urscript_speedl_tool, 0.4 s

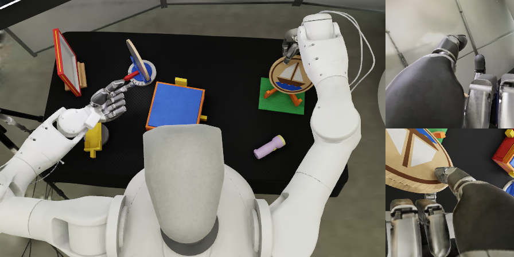R 328 1037 594, -10 93 -37, -25 -38 -89, 7, tips -37 -88 194, -37 -102 194, -22 -79 98, -2 -81 91, 17 -86 81. L -212 941 459, 74 -58 35, 54 82 22, 29, tips -43 78 195, -42 114 195, -24 80 97, -4 80 92, 15 86 82. Camera 1218, 0 95 31, 100 0 0

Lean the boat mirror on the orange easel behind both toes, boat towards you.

speedl(in_tool([-0.003, 0.007, 0.061, 0.11, -0.01, 0.07]), a=5) # right
rq_move(255) # right
set_thumb([0.000, 0.000, 0.000]) # right
set_index([0.000, 0.000, 0.000]) # right
set_middle([0.000, 0.000, 0.000]) # right
set_ring([0.000, 0.000, 0.000]) # right
set_little([0.000, 0.000, 0.000]) # right
speedl(in_tool([-0.001, 0.000, 0.000, 0.00, 0.00, 0.00]), a=5) # left
rq_move(174) # left
set_thumb([0.000, 0.000, 0.000]) # left
set_index([0.000, 0.000, 0.000]) # left
set_middle([0.000, 0.000, 0.000]) # left
set_ring([0.000, 0.000, 0.000]) # left
set_little([0.000, 0.000, 0.000]) # left
